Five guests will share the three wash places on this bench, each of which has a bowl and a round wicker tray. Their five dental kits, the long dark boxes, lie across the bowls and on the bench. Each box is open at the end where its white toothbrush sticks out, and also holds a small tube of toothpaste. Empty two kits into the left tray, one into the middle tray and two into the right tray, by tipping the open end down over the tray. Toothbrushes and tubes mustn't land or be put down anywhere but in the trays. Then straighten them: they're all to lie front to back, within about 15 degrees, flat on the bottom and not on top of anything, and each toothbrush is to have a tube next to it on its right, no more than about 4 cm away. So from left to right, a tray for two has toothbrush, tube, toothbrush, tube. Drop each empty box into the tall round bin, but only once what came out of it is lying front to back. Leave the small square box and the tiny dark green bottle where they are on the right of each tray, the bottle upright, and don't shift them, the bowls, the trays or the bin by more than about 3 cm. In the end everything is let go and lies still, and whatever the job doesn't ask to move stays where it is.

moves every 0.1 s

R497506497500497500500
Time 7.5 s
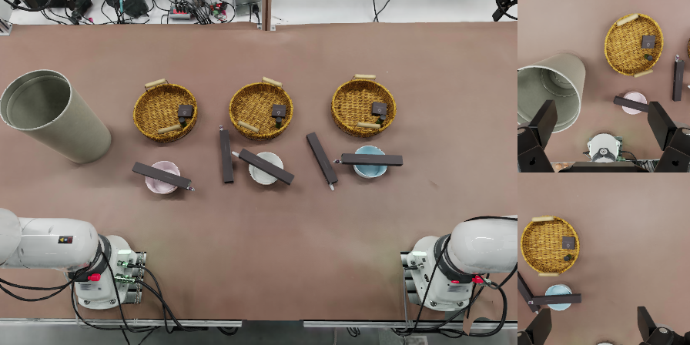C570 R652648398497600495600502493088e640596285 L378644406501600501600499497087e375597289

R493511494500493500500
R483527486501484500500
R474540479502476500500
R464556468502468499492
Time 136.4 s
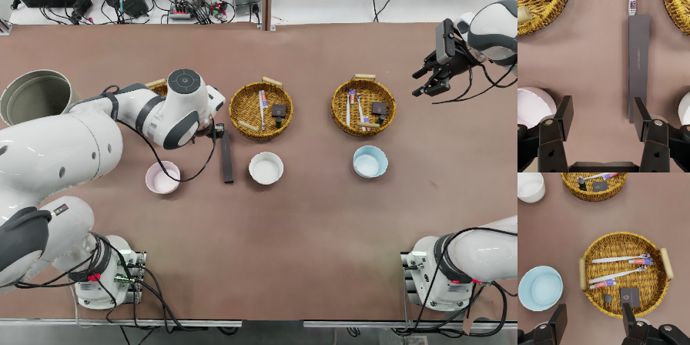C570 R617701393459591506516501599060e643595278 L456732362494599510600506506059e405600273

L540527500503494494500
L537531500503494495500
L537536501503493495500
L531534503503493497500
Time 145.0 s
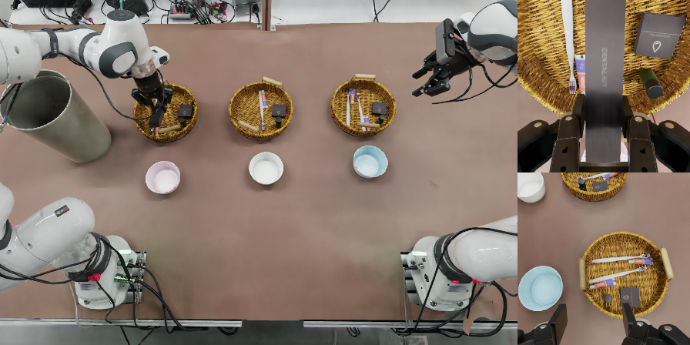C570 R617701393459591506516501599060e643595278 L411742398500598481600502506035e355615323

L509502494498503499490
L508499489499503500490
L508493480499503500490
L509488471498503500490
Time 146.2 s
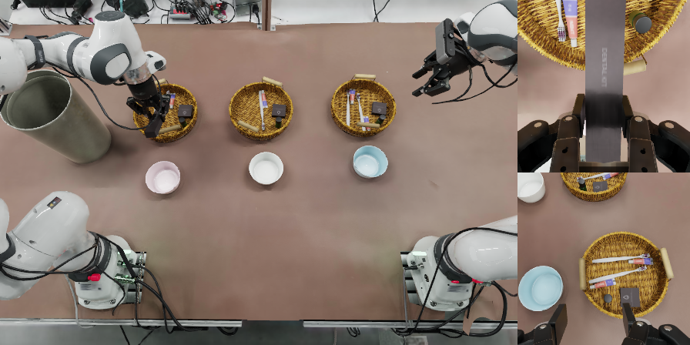C570 R617701393459591506516501599060e643595278 L415728379505597476600496506035e363603304

L489493465500503504490
L483494469501503507490
L483489472503502509490
L484471480504502507490
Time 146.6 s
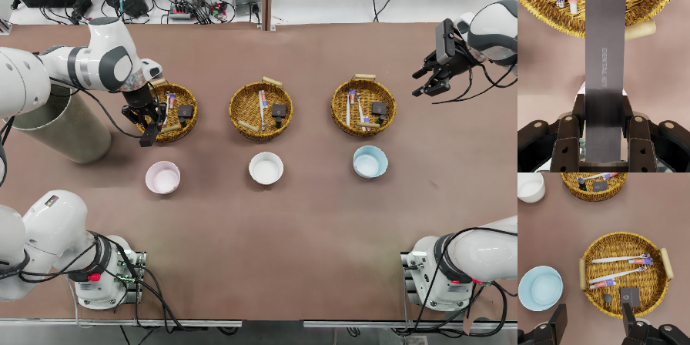C570 R617701393459591506516501599060e643595278 L413726369503596471600498505035e386598290

L485455488506502505490
L482439497506502503490
L479428502506502500490
L478423505505503498490
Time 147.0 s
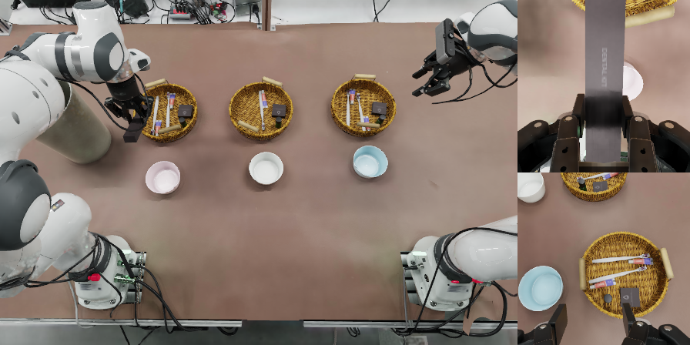C570 R617701393459591506516501599060e643595278 L405710368496596473600506505035e401599276

L479422506504503496490
L486438504504503495490
L492452502504503495490
L500472500503504495490e502501486
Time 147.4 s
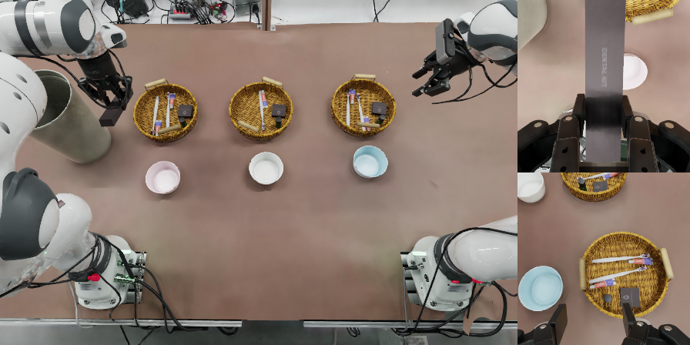C570 R617701393459591506516501599060e643595278 L398692370497596474600505507035e403600271

L504486498503504496490e501501488
L506493497503505497490
L507496497502505497490
L506497497502504497490
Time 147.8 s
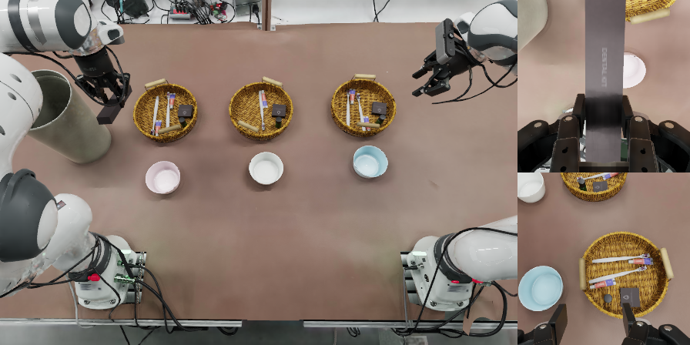C570 R617701393459591506516501599060e643595278 L398690370498597474600504507035e403600271

L505497497502504497490
L504497497502504497490
L503499497502502498490
L502501497
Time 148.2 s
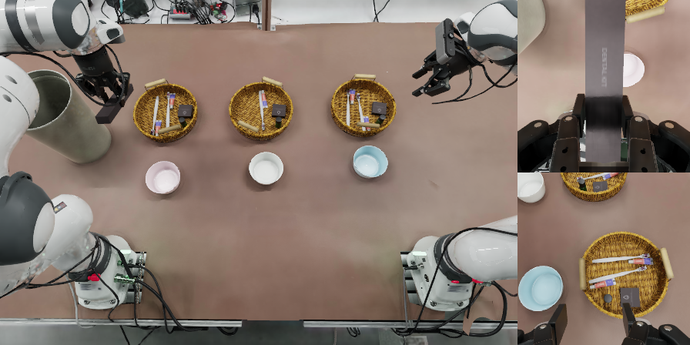C570 R617701393459591506516501599060e643595278 L399689370499597475600502503035e402600269

L502502497
L502502498
L502501500
hold
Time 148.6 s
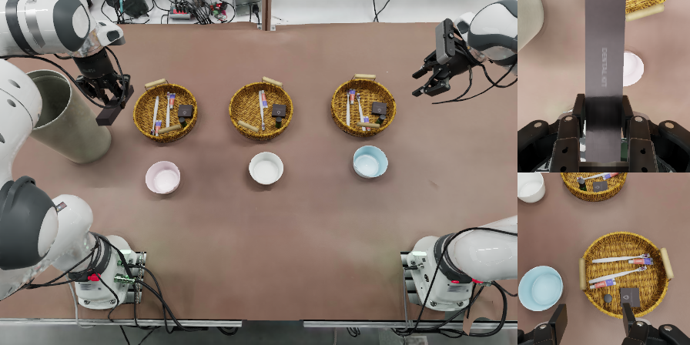C570 R617701393459591506516501599060e643595278 L400689368499597476600502503035e404600268

L500501502
L499501503
L499501503
L499501503
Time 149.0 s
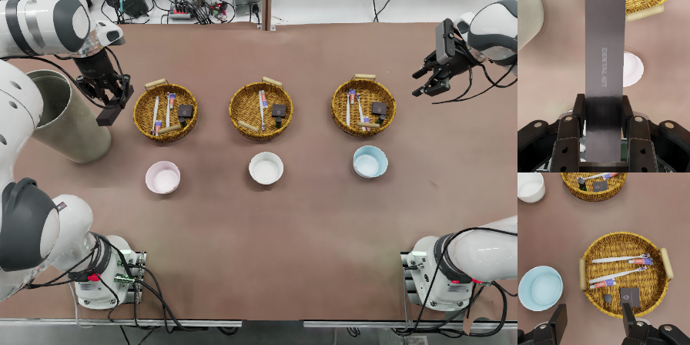C570 R617701393459591506516501599060e643595278 L400689368499597476600502503035e404600268

L500501503
L500501502
hold
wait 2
L494495501498500499490
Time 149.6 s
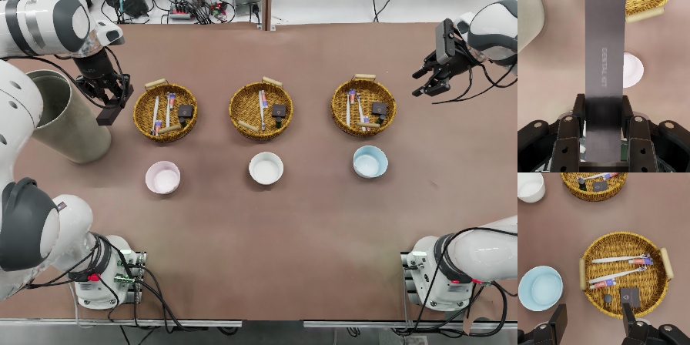C570 R617701393459591506516501599060e643595278 L399689369499597477600502504035e404600268

L488490501496500499490
L473474502492500499490
L459459502488501500490
L442443505483501500490
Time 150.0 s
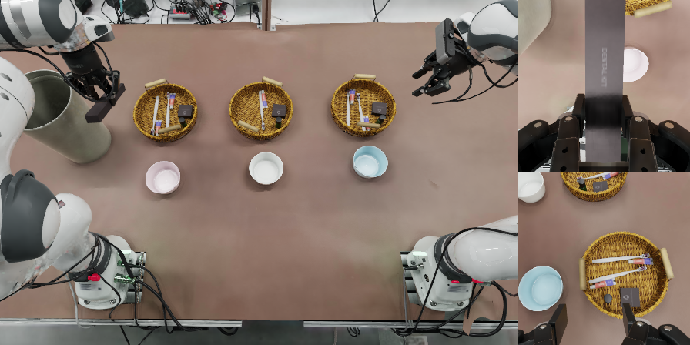C570 R617701393459591506516501599060e643595278 L392684368499596472600502504035e402600271

L429434508480501500490
L419439513480501499490
L412447517481501497490
L408465520484500497490
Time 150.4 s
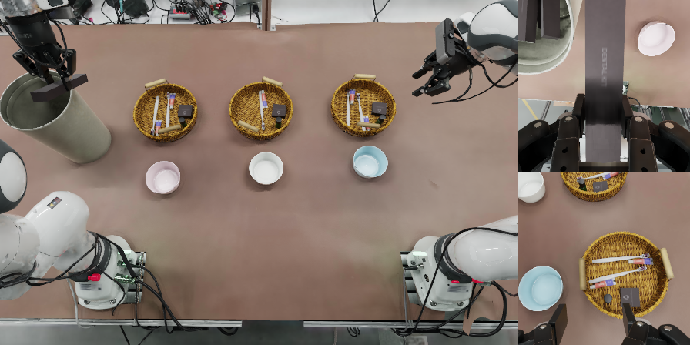C570 R617701393459591506516501599060e643595278 L370667369498590457600504503035e388597283

L406478522486500497490
L414498521489500498490
L423513519491500499490
L441526516493500500490
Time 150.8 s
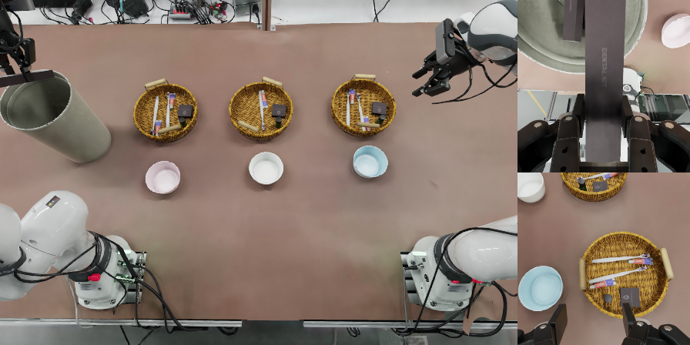C570 R617701393459591506516501599060e643595278 L348666373501586450600501503035e369598295

L455533512495501501490
L469528509496501502490
L476522508498501503490
L482513506499501504490e493505509
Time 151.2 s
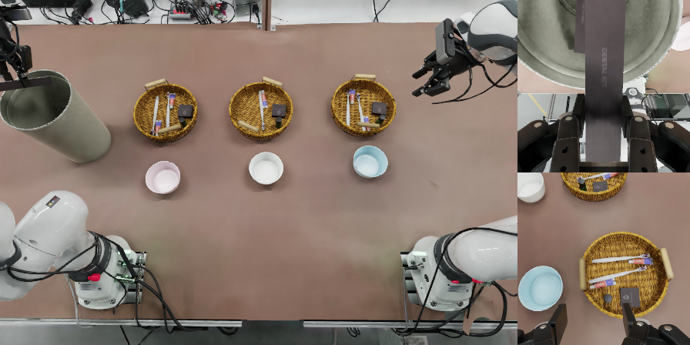C570 R617701393459591506516501599060e643595278 L340675376505584447600497504035e360601300

L485507504499501505490e497503507
L487504503499502506525
L490502503498502505525
L491502502498502505525
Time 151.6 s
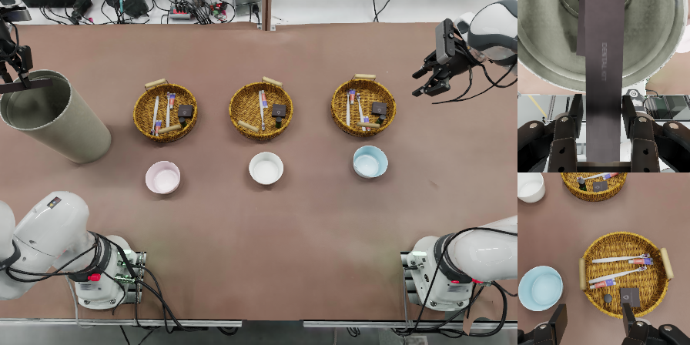C570 R617701393459591506516501599060e643595278 L339676376504585447600498504046e359602301

L490502502498502505519
L491502502499502504508
L494501502499501503500
L497502502
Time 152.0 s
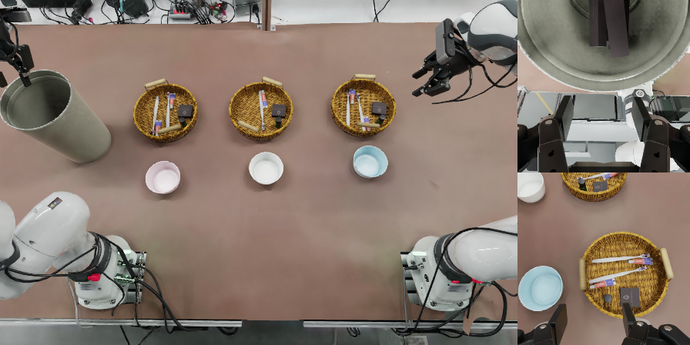C570 R617701393459591506516501599060e643595278 L337676376500584446600502502060e360602301

L498502502
L500502502
L500501502
L500500503
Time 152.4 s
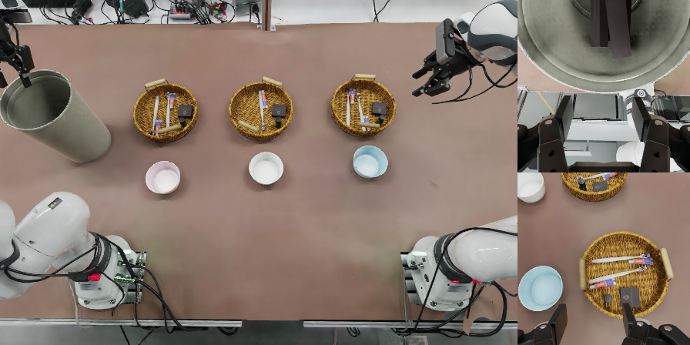C570 R617701393459591506516501599060e643595278 L336677376499584445600502502060e359602301

L500499502
L501499502
L501499501
hold
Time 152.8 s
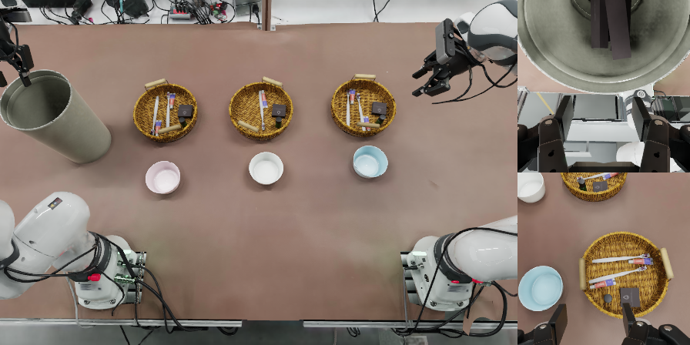C570 R617701393459591506516501599060e643595278 L336676377500584446600502502060e359602302

hold
hold
hold
hold
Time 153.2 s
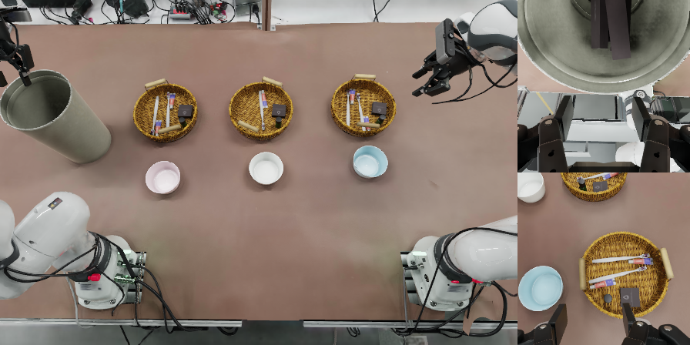C570 R617701393459591506516501599060e643595278 L336676377500584446600502502060e359602302

hold
L506496502502500500500
L511493505503500500500
L524484512508500500500
L537476518513500500500
L554466525519500499500
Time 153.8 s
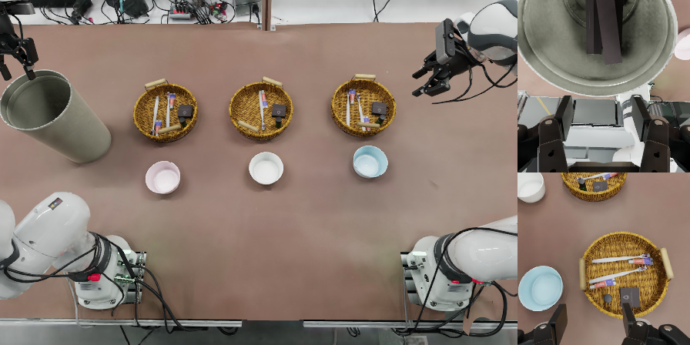C570 R617701393459591506516501599060e643595278 L341673382499587451600502502060e361601301

L565457527523500499500
L570451528526500500500
L571449527526500501500
L564455524524500501500
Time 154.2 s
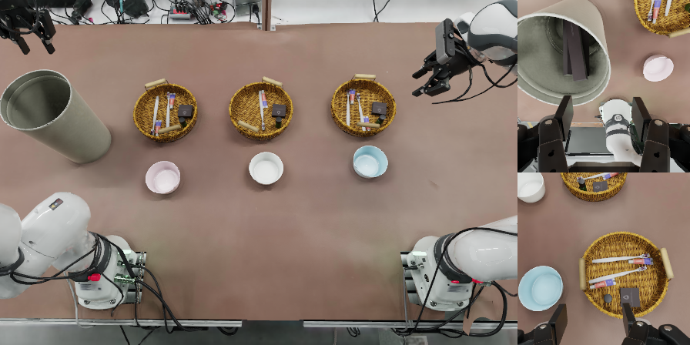C570 R617701393459591506516501599060e643595278 L361660392499596473600501500060e372598294

L557463520521500500500
L542476514516499499500
L530486510512499499500
L517496505508498498500
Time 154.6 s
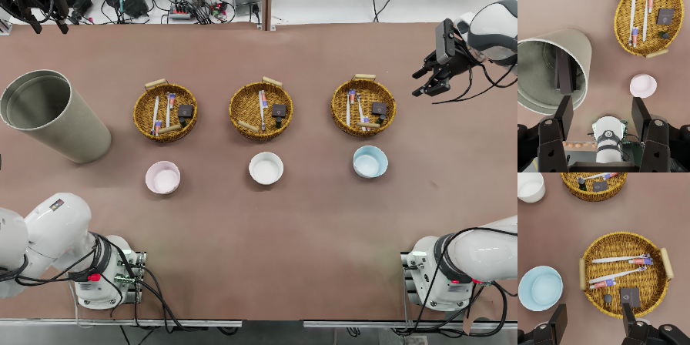C570 R617701393459591506516501599060e643595278 L373650397497599488600502499060e380597288

L509502501505498498500
L506505498503498498500
L504506497502498498500
L505505496502498498500
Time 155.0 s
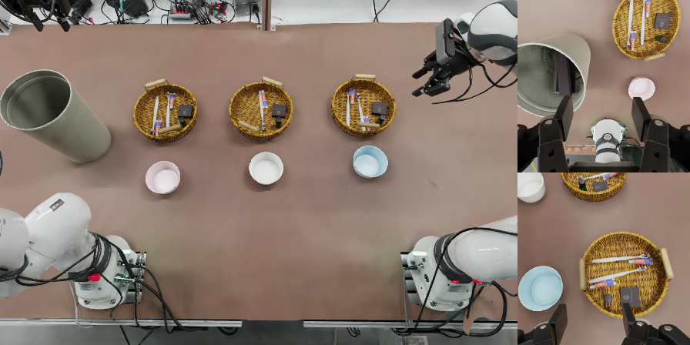C570 R617701393459591506516501599060e643595278 L375650398498600490600502499060e381597288

L505505496502498498500
L502504496502498499500
L500502495
L498500495
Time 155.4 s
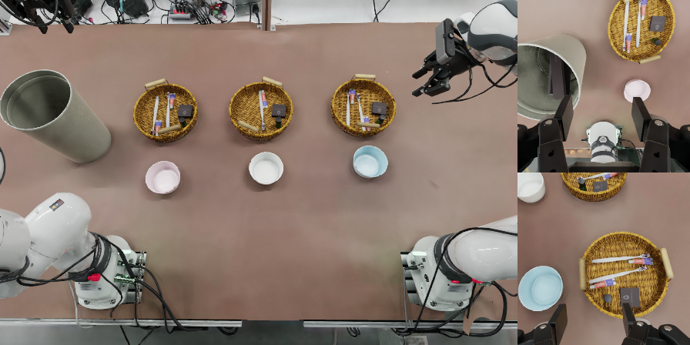C570 R617701393459591506516501599060e643595278 L376651398500600492600500501060e383596286

L498499497
L499499499
hold
hold
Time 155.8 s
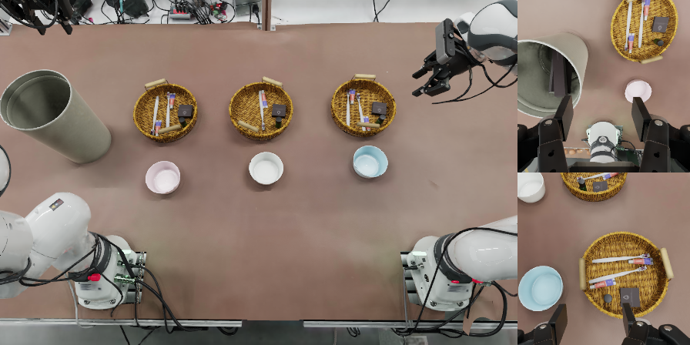C570 R617701393459591506516501599060e643595278 L376651397499600492600502502060e385596285

hold
hold
hold
L501500502
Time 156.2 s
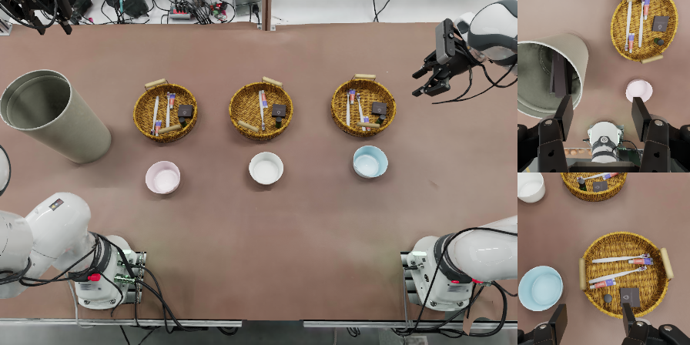C570 R617701393459591506516501599060e643595278 L375651397499600492600501501060e385596285

L501500502
L501500502
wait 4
L501499502
L501499502
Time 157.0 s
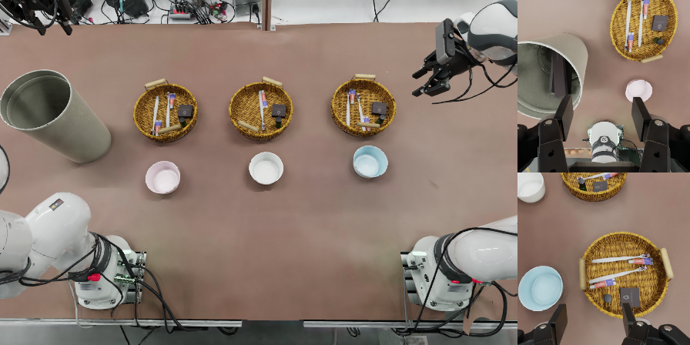C570 R617701393459591506516501599060e643595278 L375651397499600492600501501060e384596285

L501498501
L501498501
L501498501
hold
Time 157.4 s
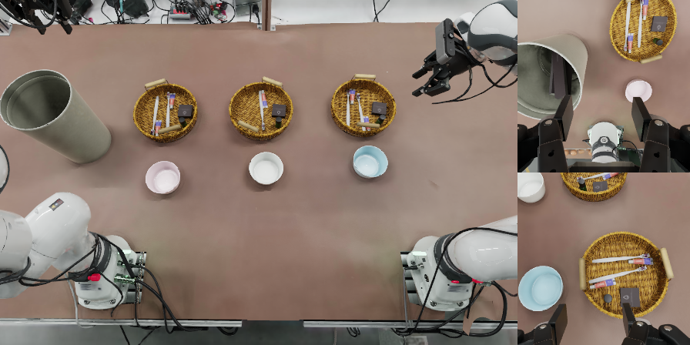C570 R617701393459591506516501599060e643595278 L375651397499600492600501500060e384596285

hold
hold
hold
hold
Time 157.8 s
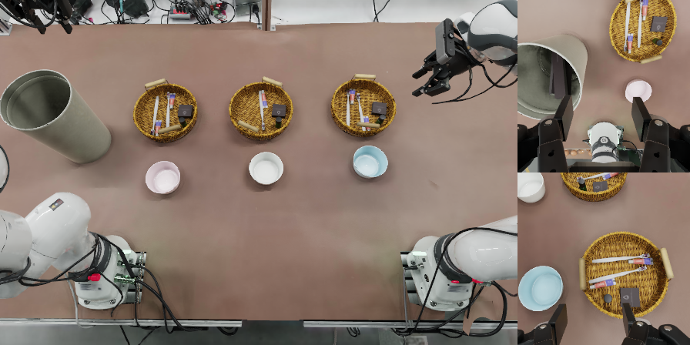C570 R617701393459591506516501599060e643595278 L375651397499600493600501500060e384596285

done
